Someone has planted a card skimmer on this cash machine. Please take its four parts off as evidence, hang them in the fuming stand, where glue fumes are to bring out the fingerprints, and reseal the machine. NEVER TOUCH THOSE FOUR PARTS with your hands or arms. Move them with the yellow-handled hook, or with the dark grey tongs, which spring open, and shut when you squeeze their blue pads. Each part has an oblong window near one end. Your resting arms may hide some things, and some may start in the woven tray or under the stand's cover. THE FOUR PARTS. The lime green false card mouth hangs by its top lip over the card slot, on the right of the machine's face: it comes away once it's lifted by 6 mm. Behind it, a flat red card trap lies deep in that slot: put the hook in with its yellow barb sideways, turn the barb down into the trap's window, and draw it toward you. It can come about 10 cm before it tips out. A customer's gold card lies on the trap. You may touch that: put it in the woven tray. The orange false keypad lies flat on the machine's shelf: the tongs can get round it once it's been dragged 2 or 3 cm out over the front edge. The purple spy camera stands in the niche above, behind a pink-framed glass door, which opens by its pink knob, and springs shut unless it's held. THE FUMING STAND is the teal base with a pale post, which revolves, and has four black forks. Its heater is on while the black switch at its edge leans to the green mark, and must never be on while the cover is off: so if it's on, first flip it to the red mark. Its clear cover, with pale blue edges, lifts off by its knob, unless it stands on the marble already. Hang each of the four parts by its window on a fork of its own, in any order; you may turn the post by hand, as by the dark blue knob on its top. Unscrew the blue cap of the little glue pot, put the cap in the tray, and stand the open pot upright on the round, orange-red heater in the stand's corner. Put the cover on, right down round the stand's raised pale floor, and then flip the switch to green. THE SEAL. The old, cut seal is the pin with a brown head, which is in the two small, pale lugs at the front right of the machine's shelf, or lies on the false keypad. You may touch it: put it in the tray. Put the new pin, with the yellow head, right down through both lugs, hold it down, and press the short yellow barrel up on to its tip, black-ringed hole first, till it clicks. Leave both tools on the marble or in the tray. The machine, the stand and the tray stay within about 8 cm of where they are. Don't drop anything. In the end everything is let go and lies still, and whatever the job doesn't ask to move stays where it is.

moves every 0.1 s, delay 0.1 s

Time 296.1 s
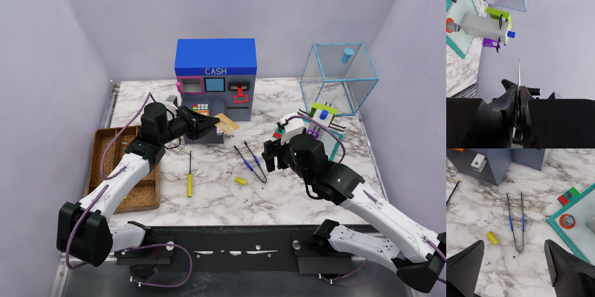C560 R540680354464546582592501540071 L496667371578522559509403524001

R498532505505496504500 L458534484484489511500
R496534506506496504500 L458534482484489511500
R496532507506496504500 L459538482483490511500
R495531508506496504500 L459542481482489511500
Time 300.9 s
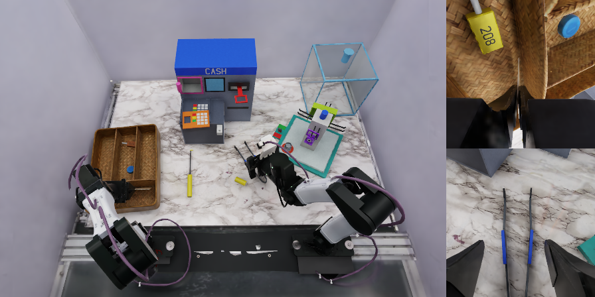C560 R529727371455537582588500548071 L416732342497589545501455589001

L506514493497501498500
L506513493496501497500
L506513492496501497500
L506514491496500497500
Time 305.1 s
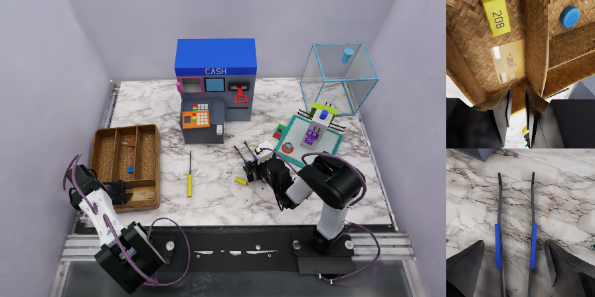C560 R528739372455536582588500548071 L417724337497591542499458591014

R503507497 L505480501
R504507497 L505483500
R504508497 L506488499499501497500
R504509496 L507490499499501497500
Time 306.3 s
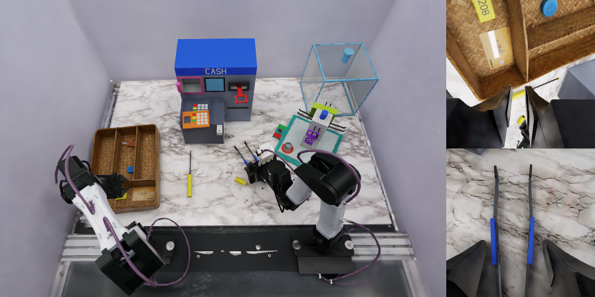C560 R530741372456537582588500547067 L417713339497590543500457590014

L503502500
L503502500
L503502500
L503501500
L502500500
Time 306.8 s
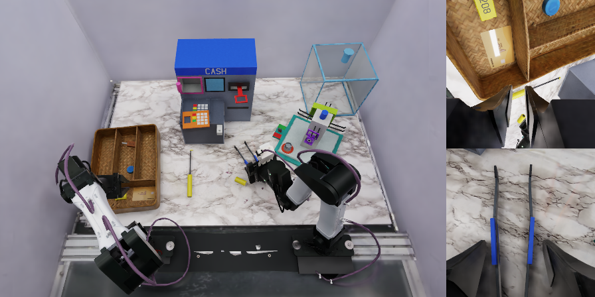C560 R530741372456537582588500547067 L417713339498591542499458591014

hold
hold
R500500500500500500470
R500500500500500500470
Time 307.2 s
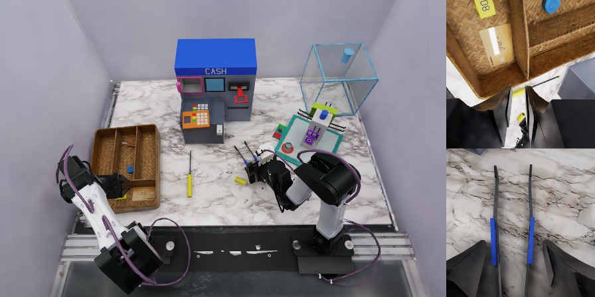C560 R530741372456537582588500547063 L418713339499590543499457590014

R500500500500500500478
hold
hold
hold
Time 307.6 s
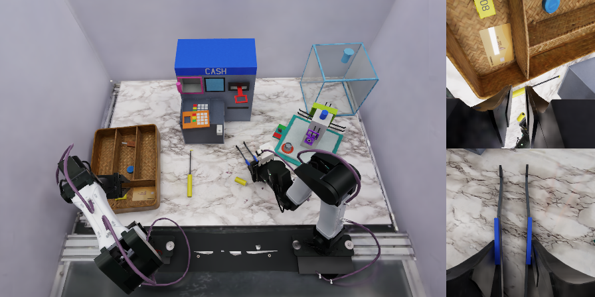C560 R530741372456537582588500547039 L418713339499590543499457590014

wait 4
R500494500
R500488500
R500482500
R500477501
R500475501
R500477501
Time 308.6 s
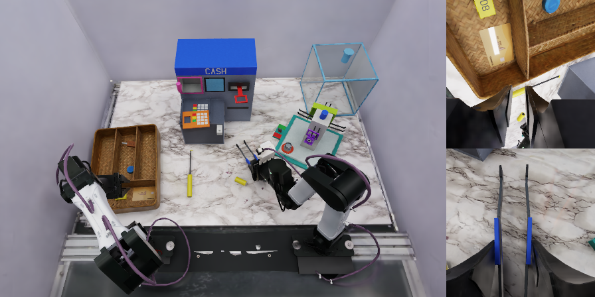C560 R530737371456536582588500547039 L418713339500590543499457590014

R502474503501500497500
R504467507502500495500
R507459513505500492500
R509455517507500490500
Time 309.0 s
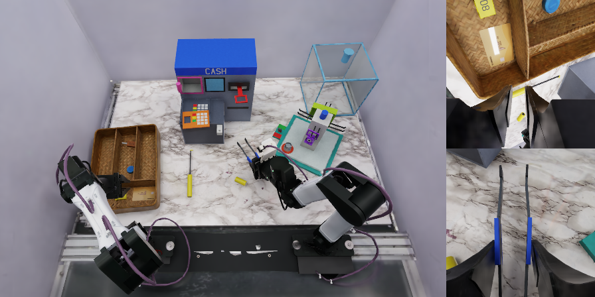C560 R530730371456537582588498548039 L418713339500590543499457590014

R514457520507500486500
R519463520507499482500
R521464521508499479500
R522463521510498478500
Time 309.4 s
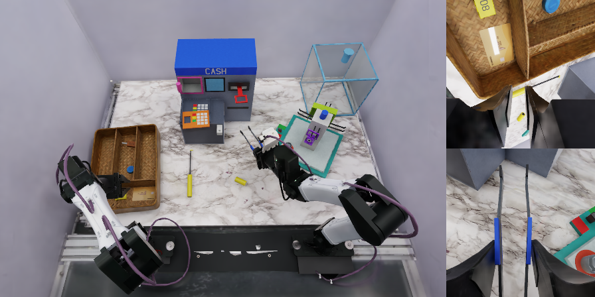C560 R534718377460534585587486547039 L418713339500590543499457590014

R520462521511497477500
R519460522513497477500
R516461521515496477500
R515461520516495477500
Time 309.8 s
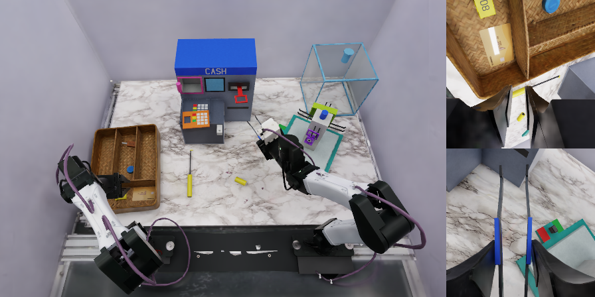C560 R541710383466534588582464545039 L418713339500590543499457590014

R512464517516495478500
R510464516517494480500
R506464514517494482500
R505464514517494484500
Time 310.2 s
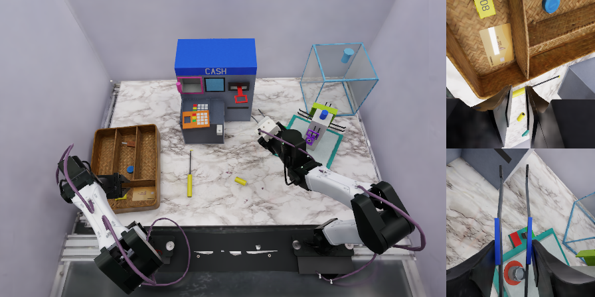C560 R545706387470532590570443544039 L418713339500590543499457590014

R502463514518494486500
R501462515519494487500
R500462515519494487500
R500465514519493487500
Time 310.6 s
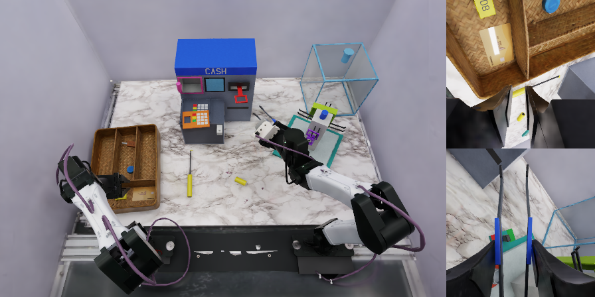C560 R547702389470528591558429540039 L418713339500590543499457590014

R500469514519493486500
R499473513519493485500
R498477512518493485500
R498479510518492484500
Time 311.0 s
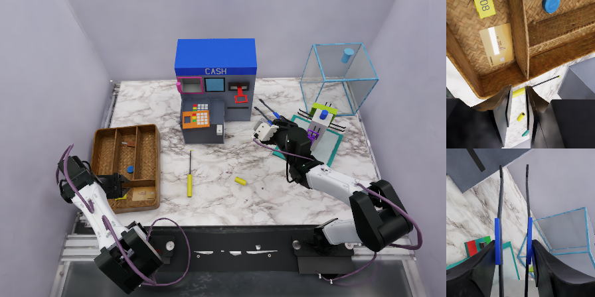C560 R548697393468519593545417532039 L418713339500590543499457590014

R499481508518492484500
R500483507518492483500
R499484507518492483500
R498484507518492483500
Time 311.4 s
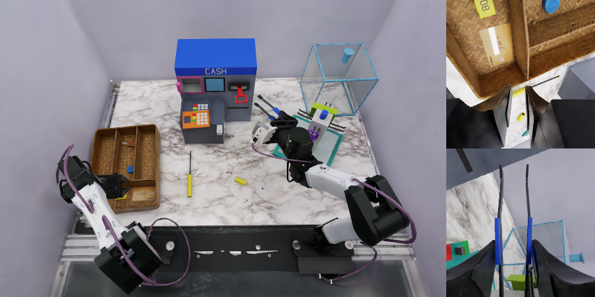C560 R548694395465512593530407523039 L418713339500590543499457590014

R498483507518492483500
R498483506518492483500
R498483505518492483500
R498483505518492483500
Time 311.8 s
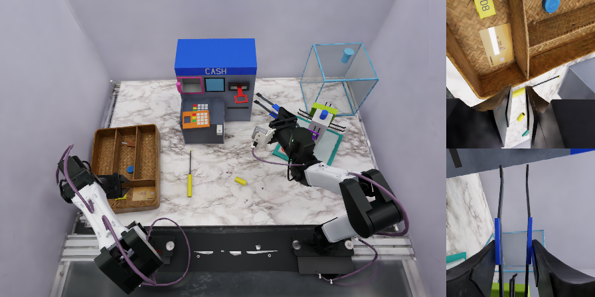C560 R549692398461506592513402512039 L418713339500590543499457590014

R498486503514493488500
R497488500510495492500
R496489499507496496500
R497491498505497498500
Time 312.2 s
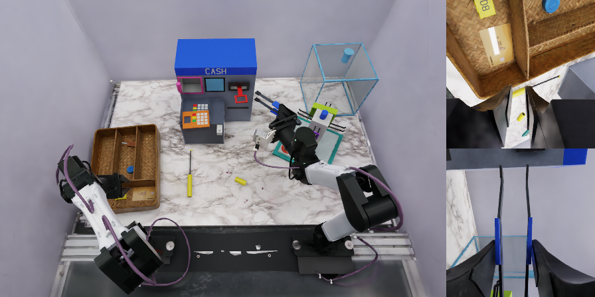C560 R549691399457502590501400503039 L418713339500590543499457590014

R497493498504497499500
R498494499503498500500
R499496499
R500497500
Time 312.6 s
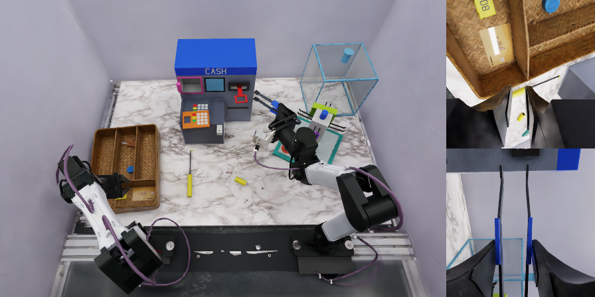C560 R548689399455500589500400500039 L418713339500590543499457590014

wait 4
R497501501
R494500502
R490500503
R489499504
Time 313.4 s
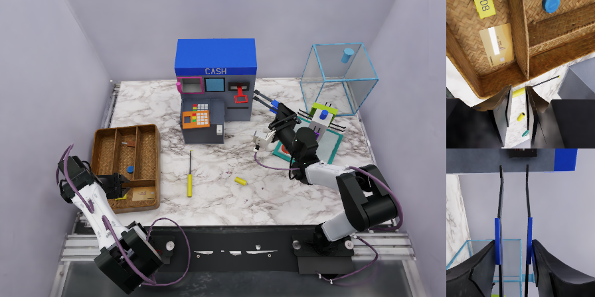C560 R548689399455499589500400499039 L418713339500590543499457590014

R486496505501500501500
R486492506
R491488507502501502500
R494485507503501502500
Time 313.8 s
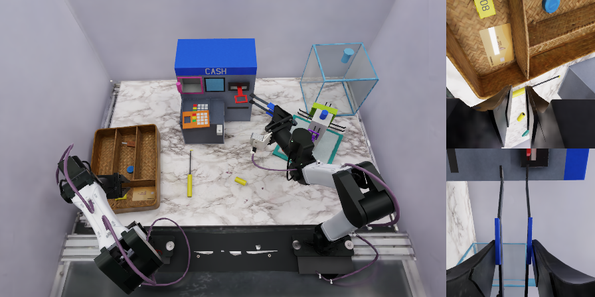C560 R545692399453502588499400502039 L418713339500590543499457590014

R496484506504501502500
R497485505503502502500
R497486505503502502500
R497486505503502502500
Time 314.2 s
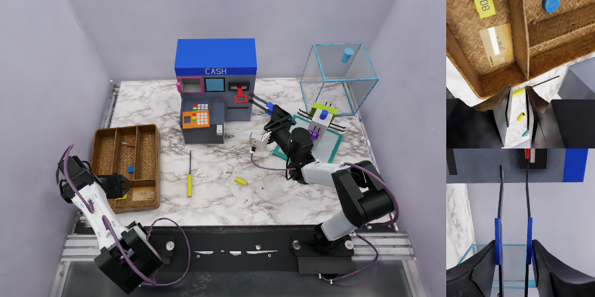C560 R544692399453501588499400501039 L418713339500590543499457590014

R497488504502501502500
R498493503
hold
hold
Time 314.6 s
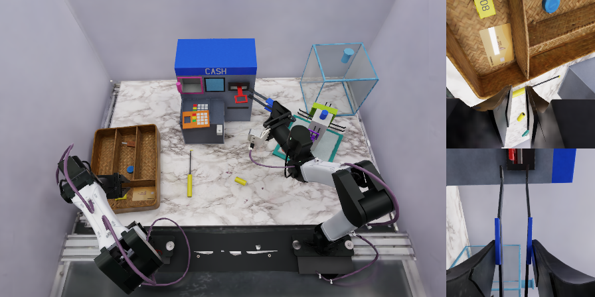C560 R544688401454498589501400498039 L418713339500590543499457590014

R496503500
R493503500
R491503500
R491502501
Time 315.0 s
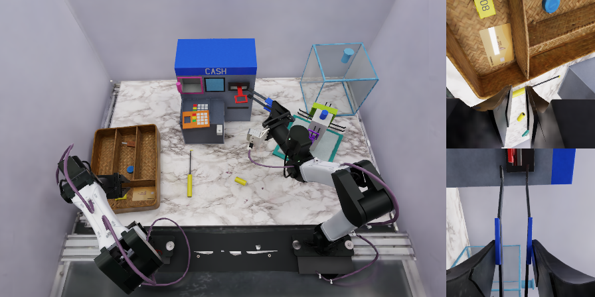C560 R542688400454498589501400498039 L418713339500590543499457590014

R492502501
R492501501
R491502501
R491502501
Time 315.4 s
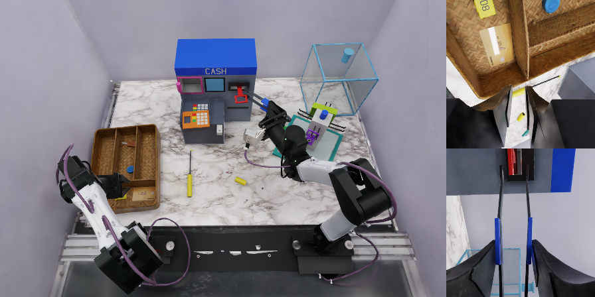C560 R539688401454498589501400498039 L418713339500590543499457590014

R492503502
R492503502
R495503501
R495502501
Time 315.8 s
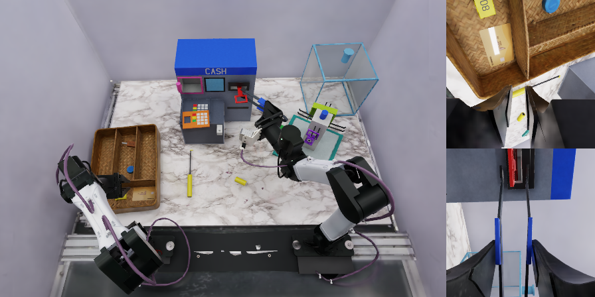C560 R536688401454498589501400498039 L418713339500590543499457590014

R494502501
R495502501
R497503501
R499503500
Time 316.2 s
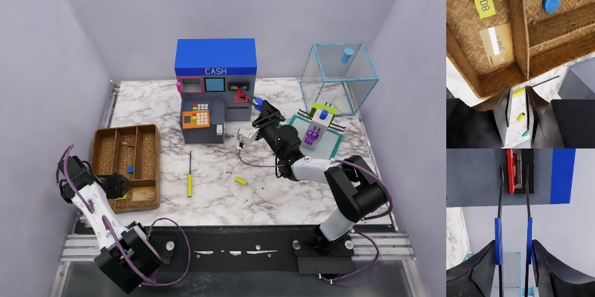C560 R534688401454498589501400498039 L418713339500590543499457590014

R501502501
R501502501
R500502501
R500502500
R500502500499500499462
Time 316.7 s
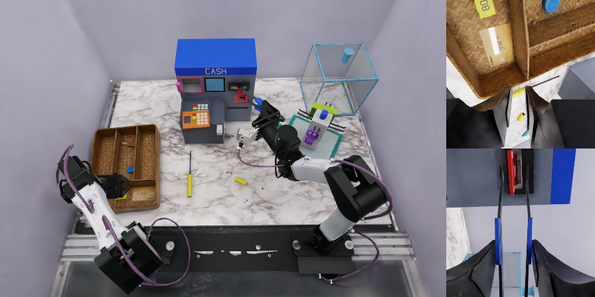C560 R534688401454498589501400498039 L418713339500590543499457590014

R500503500499500499462
R500502500499500499474
R500501500500500500477
R500501500500500500477
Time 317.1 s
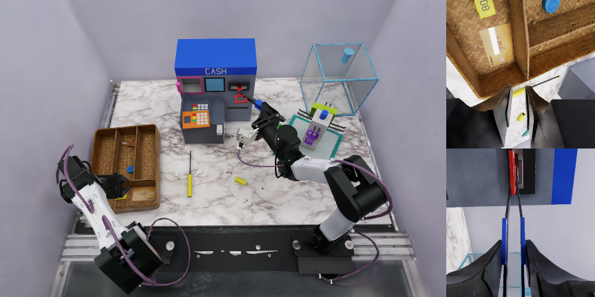C560 R534688401454498589501400499025 L418713339500590543499457590014

R500501500500500500477
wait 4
R500499496
R500498492
R500498492
R501498492
R501498493
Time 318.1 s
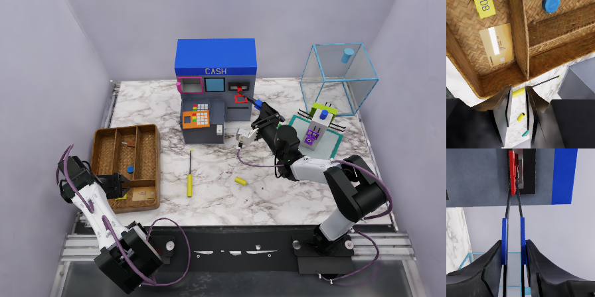C560 R534688401455498589501400499025 L418713339500590543499457590014

R501498493
R501498493
R501498493
R501499493
R501499495
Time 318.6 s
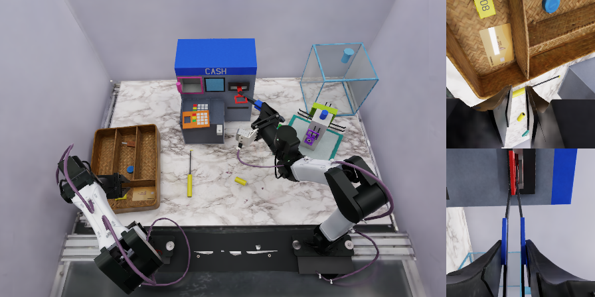C560 R534688400454499589501400499025 L418713339500590543499457590014

R501499494
R501499492
R500499489
R500499489
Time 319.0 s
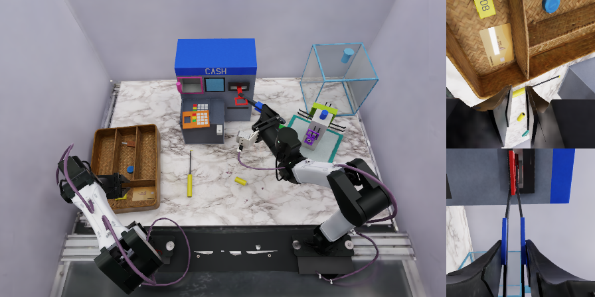C560 R534688398454499589501400499025 L418713339500590543499457590014

R500499489
R500499490
R501499489
R500499489
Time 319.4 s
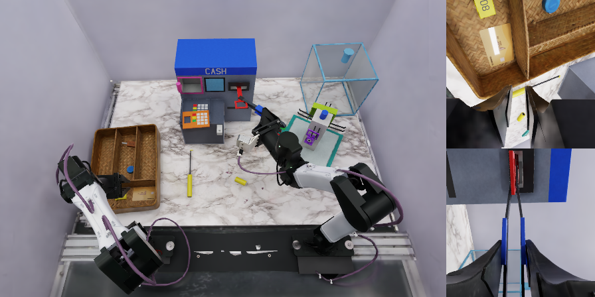C560 R534688394454499589501400499025 L418713339500590543499457590014

R501499489
R500499490
R501499490
R501499490
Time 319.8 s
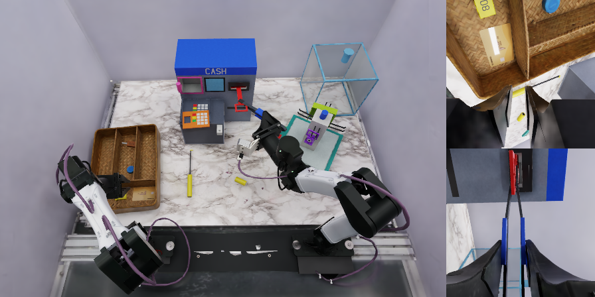C560 R534688390454499589501400499025 L418713339500590543499457590014

R501499489
R501499489
R500500490
R501501490
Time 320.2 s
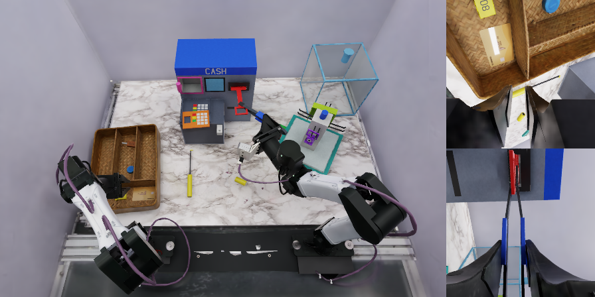C560 R534687387453498588501400499025 L418713339500590543499457590014

R501501490
R502501490
R507498490500503501490
R512497490499505502490
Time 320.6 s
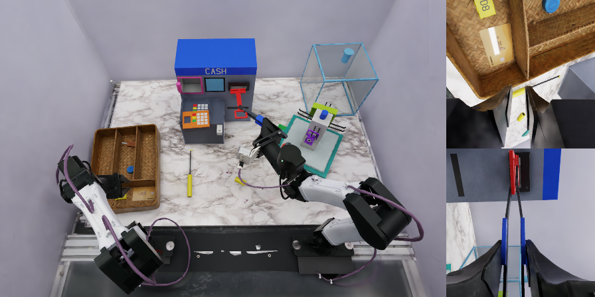C560 R534687383453498588501400499025 L418713339500590543499457590014

R521496488498508504490
R527494486498510506490
R535494484497512508490
R540494484496514510490
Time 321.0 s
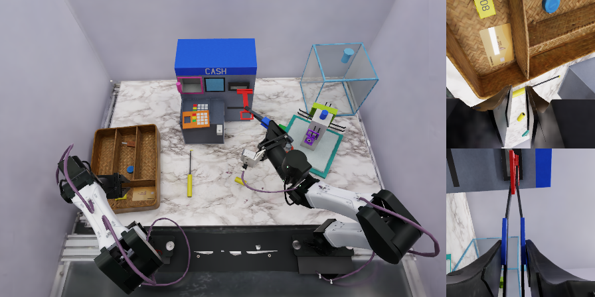C560 R539684378458496591505400498025 L418713339500590543499457590014

R530499490495511507490
R531500491494511507490
R533503490493512507490
R531507491493511506490
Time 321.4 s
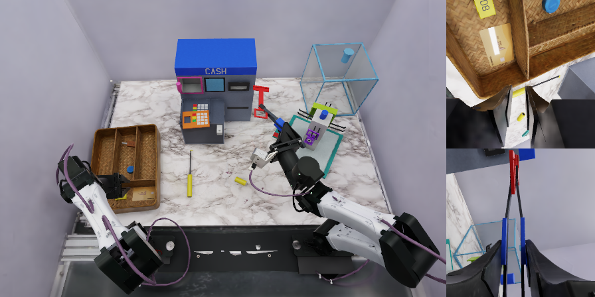C560 R549678373468492594514401496025 L418713339500590543499457590014

R535503489494512507490
R534504490493512506490
R533507491492512506490
R525510495493510504490
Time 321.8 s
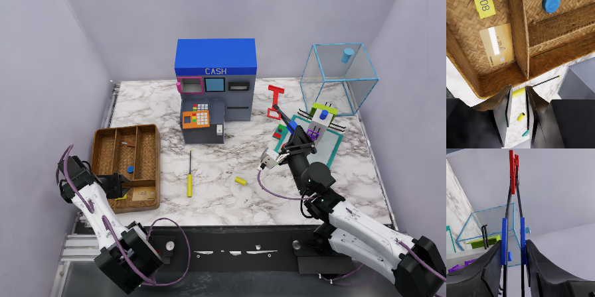C560 R558675367477490597523403496025 L418713339500590543499457590014

R521511498493509503490
R518510499493508502490
R517510499493507501490
R517505498495507502490
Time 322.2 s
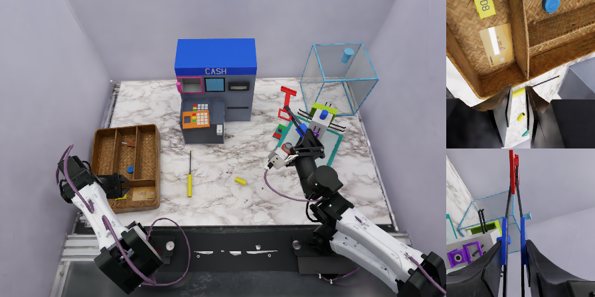C560 R564675365484493598527404497025 L418713339500590543499457590014

R515501499497506502490
R513500500497506502490
R511499500497505502490
R510500501497505502490
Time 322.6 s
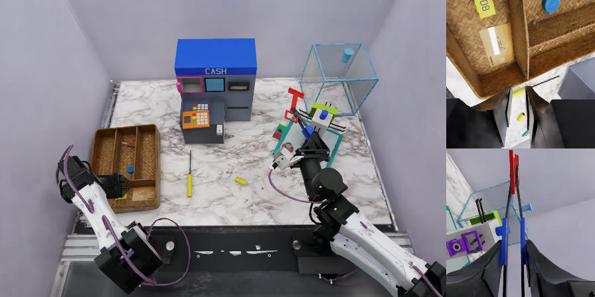C560 R568675363489494599529404497025 L418713339500590543499457590014

R510496500498505503490
R509494501499504502490
R506494502499503502490
R504493503500503501490
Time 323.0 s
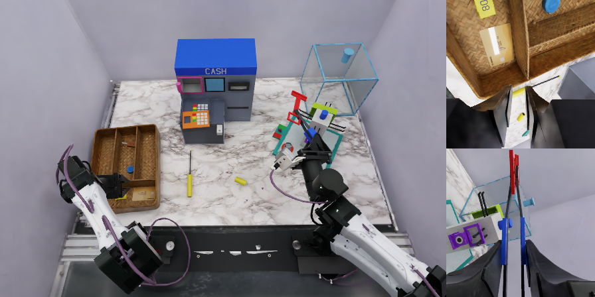C560 R570676362491496599530405499025 L418713339500590543499457590014

R503492504
R503491504
R502491504
R501492504
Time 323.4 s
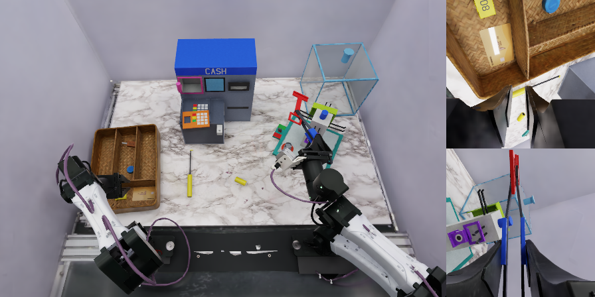C560 R571676362492496600530405499025 L418713339500590543499457590014

R500494503
R501497502
R501497500
R501497500
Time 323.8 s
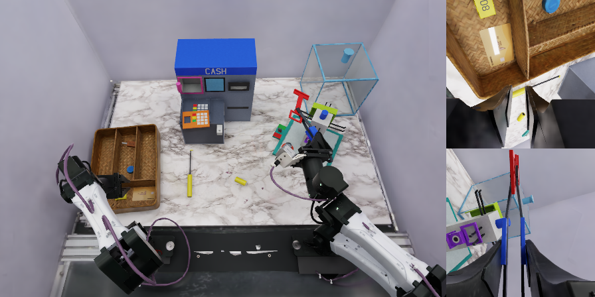C560 R571675363493497600530405499025 L418713339500590543499457590014

R500497499
R499498499
R499498500
R500498500
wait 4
R513495493499503504490
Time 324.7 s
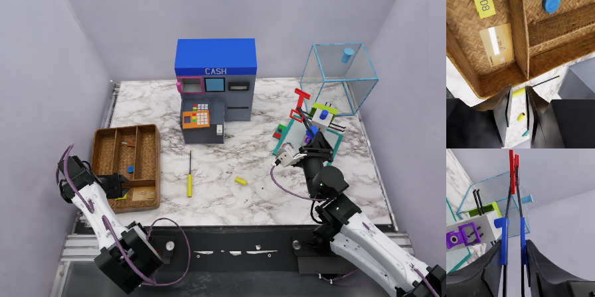C560 R571675363494496600531405498025 L418713339500590543499457590014

R526491486499508507490
R529491485498508507490
R533494482496510507490
R535501483493511507490
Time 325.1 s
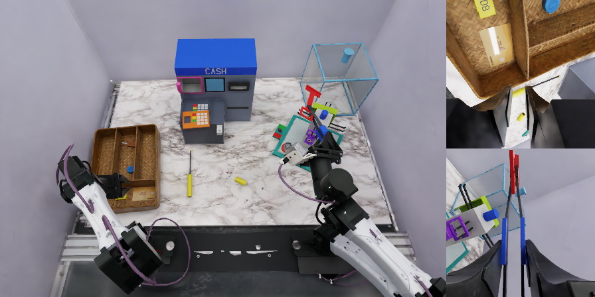C560 R577668359500491600539408492025 L418713339500590543499457590014

R529510487490510504490
R532511485489510505490
R534509483489511506490
R529509485490509505490
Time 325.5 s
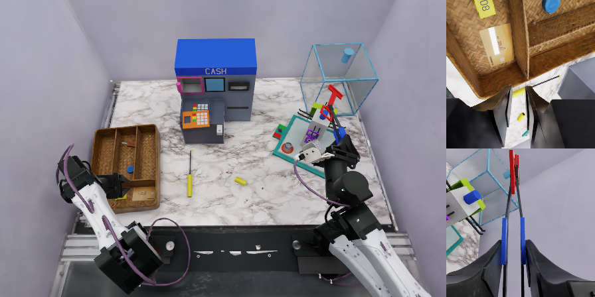C560 R588665354513493599545412488025 L418713339500590543499457590014

R528508485490509508490
R525511487489508510490
R527513489487509514490
R527514491486511517490
